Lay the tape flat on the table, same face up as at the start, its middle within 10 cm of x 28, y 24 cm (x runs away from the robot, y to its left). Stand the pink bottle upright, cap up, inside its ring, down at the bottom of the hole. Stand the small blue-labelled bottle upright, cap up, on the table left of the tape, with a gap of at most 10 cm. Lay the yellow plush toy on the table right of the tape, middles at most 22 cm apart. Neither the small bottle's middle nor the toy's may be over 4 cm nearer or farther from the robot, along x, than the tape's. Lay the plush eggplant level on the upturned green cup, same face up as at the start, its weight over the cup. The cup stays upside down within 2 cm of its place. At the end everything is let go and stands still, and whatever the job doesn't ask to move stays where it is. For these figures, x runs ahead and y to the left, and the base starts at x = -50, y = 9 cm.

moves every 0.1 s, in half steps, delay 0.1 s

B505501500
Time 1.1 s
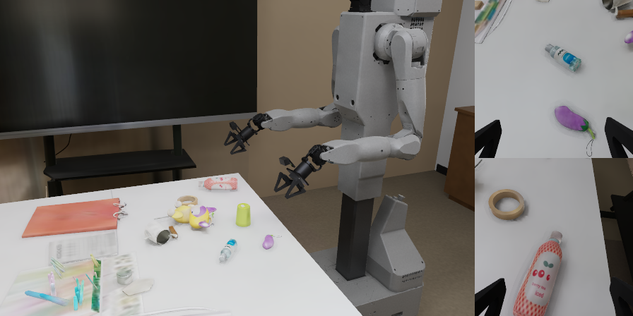C519 R486671772423561481464483592089e630641819 L542670634430561463464514592089e678641700 E500549

R501496498 L502498494 B510503500
R500496500 L502498494 B514504500
L502498494 B517506500
B518506500
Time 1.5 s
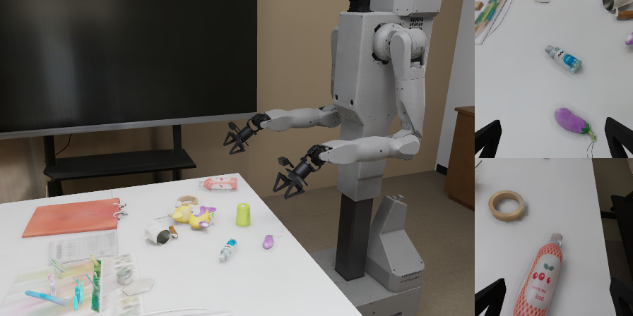C519 R485671771423561481464483592089e629641818 L540670633430561463464514592089e677641699 E500549

B519507500
B519507500
B519507500
B519507500
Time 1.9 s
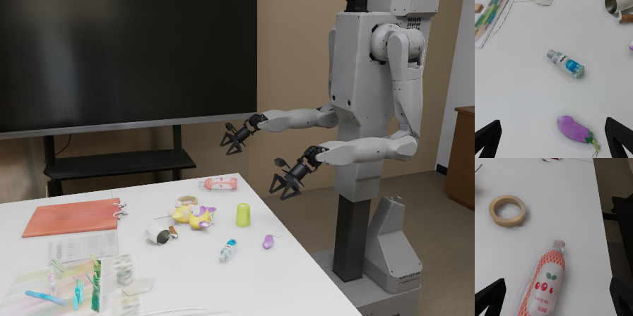C519 R481671768423561481464483592089e625641815 L536670630430561463464514592089e673641695 E500549

B519506500
B518506500
B518506500
B518507500
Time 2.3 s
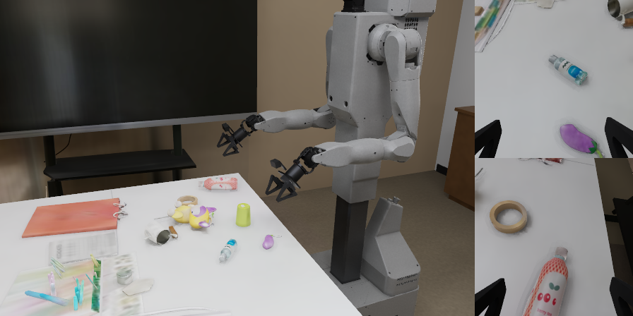C519 R477671765423561481464483592089e621641812 L532670627430561463464514592089e669641692 E500549

B519507500
B519507500
B519507500
B519507500
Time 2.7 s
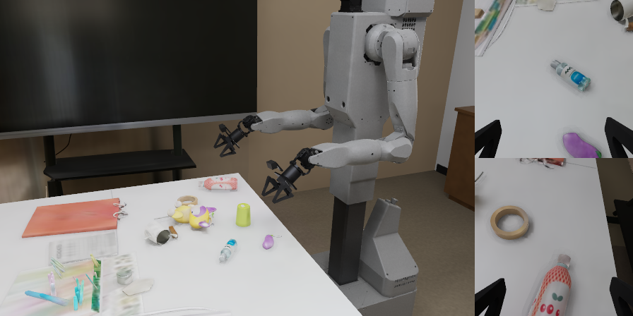C519 R473671762423561481464483592089e617641809 L528670624430561463464514592089e665641689 E500549

B519507500
B519506500
B519506500
B518506500
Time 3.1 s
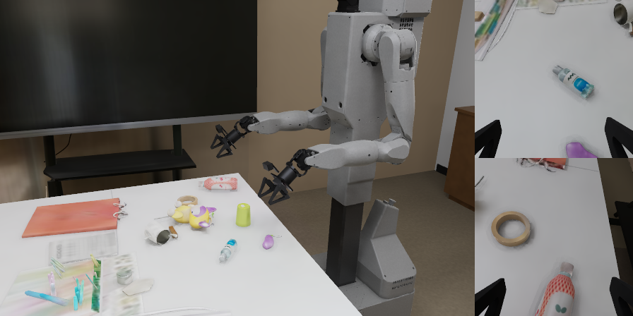C519 R469671758423561481464483592089e613641805 L525670620430561463464514592089e661641686 E500549

B518507500
B518507500
B519507500
B519507500
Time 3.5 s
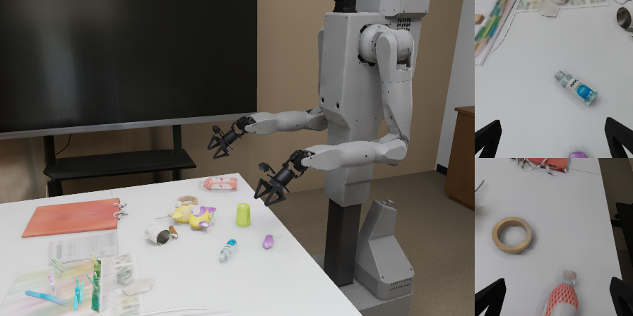C519 R465671755423561481464483592089e609641802 L521670617430561463464514592089e657641683 E500549

B519507500
B519507500
B519506500
B519506500
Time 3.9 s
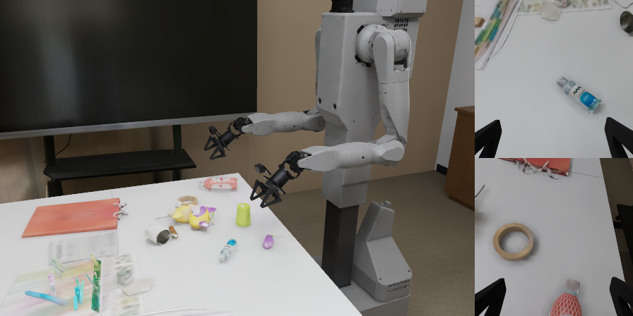C519 R462671752423561481464483592089e605641799 L517670614430561463464514592089e654641679 E500549

B519506500
B518507500
B518507500
B518507500
